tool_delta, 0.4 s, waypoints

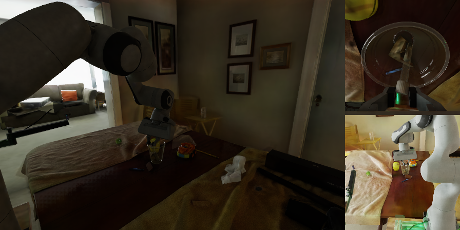R -106 361 768, -29 82 -49, 86 0 -51, 19. Camera 480, 0 27 96, 100 0 0

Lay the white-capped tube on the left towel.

R437490443499500498495
